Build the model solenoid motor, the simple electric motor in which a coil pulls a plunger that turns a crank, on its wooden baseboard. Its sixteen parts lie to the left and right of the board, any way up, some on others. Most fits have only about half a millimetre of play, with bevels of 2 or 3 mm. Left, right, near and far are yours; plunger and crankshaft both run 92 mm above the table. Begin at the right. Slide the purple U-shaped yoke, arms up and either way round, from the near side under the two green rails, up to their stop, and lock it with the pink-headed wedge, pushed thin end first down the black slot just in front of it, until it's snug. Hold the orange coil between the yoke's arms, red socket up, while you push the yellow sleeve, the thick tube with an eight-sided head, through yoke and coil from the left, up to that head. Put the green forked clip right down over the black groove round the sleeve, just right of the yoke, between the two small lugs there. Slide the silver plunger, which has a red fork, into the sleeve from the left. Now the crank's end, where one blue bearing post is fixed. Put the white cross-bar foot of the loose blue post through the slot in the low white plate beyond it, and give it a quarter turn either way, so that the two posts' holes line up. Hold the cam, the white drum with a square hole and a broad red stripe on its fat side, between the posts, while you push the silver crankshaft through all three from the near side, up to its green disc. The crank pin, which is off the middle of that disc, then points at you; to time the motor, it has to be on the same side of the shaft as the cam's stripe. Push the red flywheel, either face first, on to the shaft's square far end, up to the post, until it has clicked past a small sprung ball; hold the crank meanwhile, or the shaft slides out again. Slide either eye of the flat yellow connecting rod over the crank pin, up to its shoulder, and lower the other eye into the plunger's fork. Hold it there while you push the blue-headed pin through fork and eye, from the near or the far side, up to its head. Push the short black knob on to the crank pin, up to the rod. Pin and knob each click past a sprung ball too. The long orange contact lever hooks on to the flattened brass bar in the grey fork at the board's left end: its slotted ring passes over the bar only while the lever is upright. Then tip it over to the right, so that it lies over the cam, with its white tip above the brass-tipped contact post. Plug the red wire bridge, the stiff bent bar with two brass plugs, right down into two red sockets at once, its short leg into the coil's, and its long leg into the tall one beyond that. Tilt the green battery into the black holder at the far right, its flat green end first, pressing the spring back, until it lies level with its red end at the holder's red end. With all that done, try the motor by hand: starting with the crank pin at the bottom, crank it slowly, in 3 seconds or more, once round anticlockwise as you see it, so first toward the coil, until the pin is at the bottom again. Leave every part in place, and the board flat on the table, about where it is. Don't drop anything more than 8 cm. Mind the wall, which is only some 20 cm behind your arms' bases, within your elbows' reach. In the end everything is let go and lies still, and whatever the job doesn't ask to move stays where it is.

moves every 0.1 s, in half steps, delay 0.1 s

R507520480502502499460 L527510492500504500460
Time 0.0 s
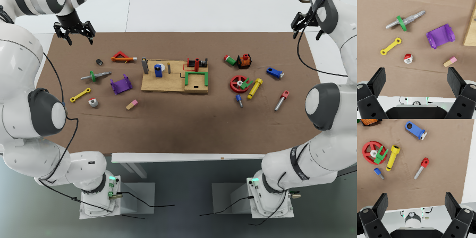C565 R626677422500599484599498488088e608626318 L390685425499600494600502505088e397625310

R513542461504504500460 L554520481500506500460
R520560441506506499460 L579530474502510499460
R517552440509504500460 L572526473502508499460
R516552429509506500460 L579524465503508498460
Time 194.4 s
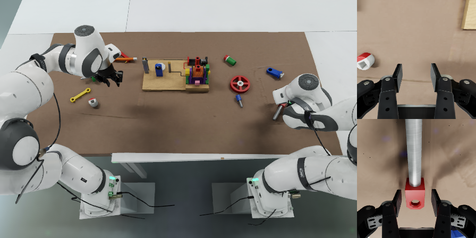C565 R633759394517595526417500556050e625626288 L415729403501600501600499500045e386624292

R502500499500500500460
R502500499499500498460
R502502499499500498460
R502500499499500498469
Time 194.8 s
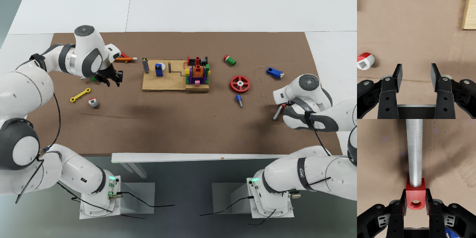C565 R633759394517595527417499556031e625626287 L415729403501600501600499500045e386624292

R502500499499500498473
R502500499500500500473
R500500500500500500473
R500500500
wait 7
R497472502501498497490
R492444502502496495490
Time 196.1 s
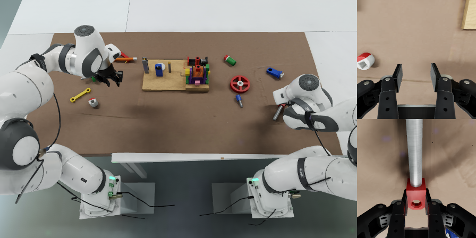C565 R633759394517595526417500556027e625626287 L415729403501600501600499500045e386624292

R469408510507484484490
R448382518515476478490
R426372523518468471490
R414376518521464468490
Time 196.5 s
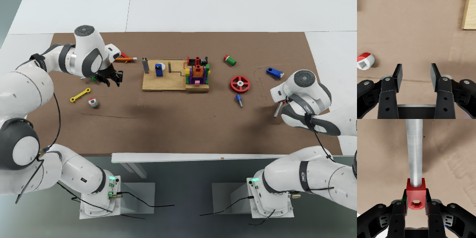C565 R629748396524592530413507549027e627628277 L415729403501600501600499500045e386624292

R400388517520464466490
R389398518520462466490
R374408524518462467490
R363414529518464467490
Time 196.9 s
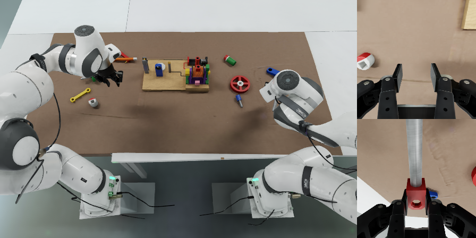C565 R616730398534583544408520534027e627632265 L415729403501600501600499500045e386624292

R368428530516468471490
R378440531516472475490e504484544
R388450533513474479490e499480551
R413468528508482486490
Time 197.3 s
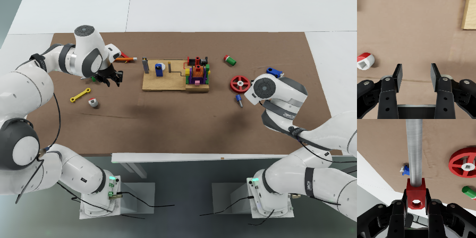C565 R599719401539572557408533521027e627632265 L415729403501600501600499500045e386624292

R409476530506482485490
R404480533505482484490
R390480536505480481490
R402488534506484485490
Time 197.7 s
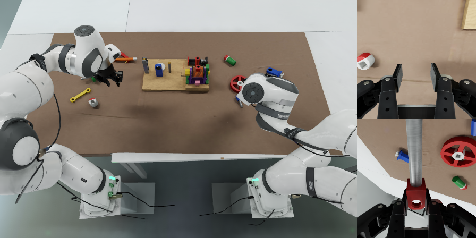C565 R590712403540565565410540515027e627631267 L415729403501600501600499500045e386624292

R396492535505482484490
R391494535505480484490
R381492537505478481490
R396496531504484486490
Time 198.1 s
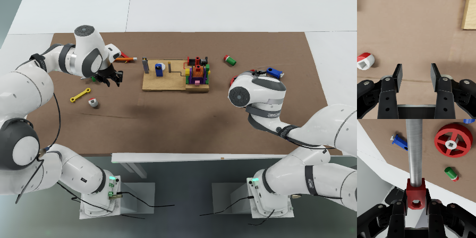C565 R579708406540558571413549509027e623628272 L415729403501600501600499500045e386624292

R391500531504484486490
R385502532505482484490
R376500532506478483490
R390508529504482486490
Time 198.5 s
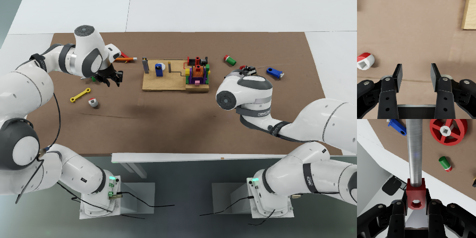C565 R568705409539551577417556504027e618626278 L415729403501600501600499500045e386624292

R388512528504482486490
R384512530503480485490
R373512532504478482490
R390516525504482486490
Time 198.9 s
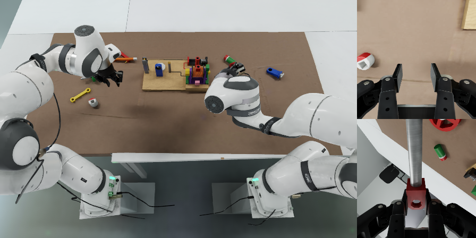C565 R556702412536544582423564500027e612624283 L415729403501600501600499500045e386624292

R387520527503482485490
R382522527505480484490
R371522528504478482490
R387526524501482486490
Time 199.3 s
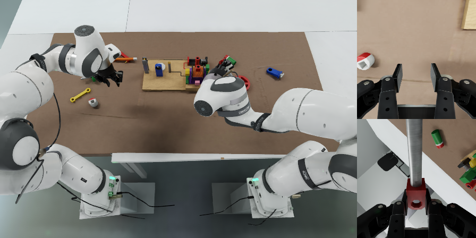C565 R544700415533537587429571497027e606623290 L415729403501600501600499500045e386624292

R385530523503482485490
R381532525504480482490
R372534525504476479490
R390538520500480484490
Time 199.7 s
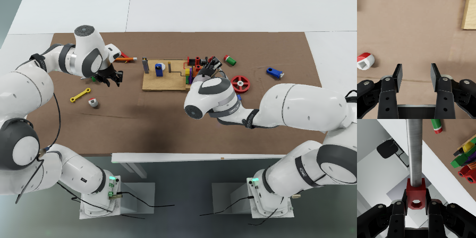C565 R532700418528530591436577495027e600623296 L415729403501600501600499500045e386624292

R388542521501480481490
R385544523502480478490
R374544524504476475490
R393546518500482479490
